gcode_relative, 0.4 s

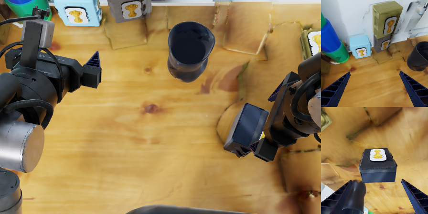R 342 -178 155, 5 13 -99, -94 35 0, 103. L 439 209 222, 79 -14 -59, -15 -99 3, 103. Camera 144 13 926, 27 2 -96, 8 -100 0

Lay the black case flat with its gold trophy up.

T1 G91 G1 X-1.7 Y3.3 Z-34.8 A0.2 B0.0 C2.2 S103.4
